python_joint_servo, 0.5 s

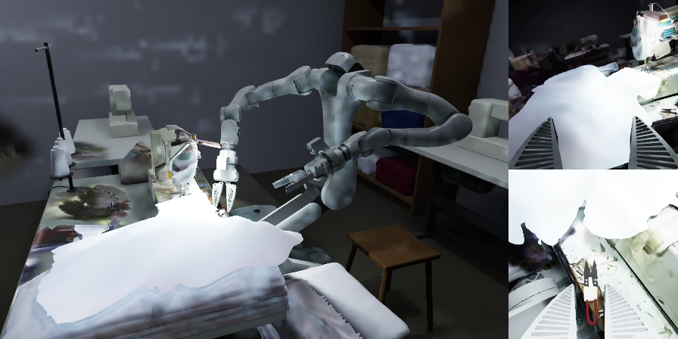R joints -20 -48 -80 -110 74 -58 -4, 504 -8 20, 24 41 -88, 86 -50 1, 44. L joints 161 24 -15 -168 -12 26 17, 362 266 202, 93 3 -36, -7 -96 -26, 119. Camera 858 1365 705, -32 -88 -34, -94 34 0
right.servo_j([-0.349, -0.835, -1.405, -1.928, 1.292, -1.021, -0.072])
right.gripper.move(0.044)
left.servo_j([2.802, 0.424, -0.259, -2.932, -0.203, 0.457, 0.293])
left.gripper.move(0.119)

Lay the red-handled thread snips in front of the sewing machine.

right.servo_j([-0.340, -0.834, -1.425, -1.917, 1.293, -0.999, -0.072])
right.gripper.move(0.045)
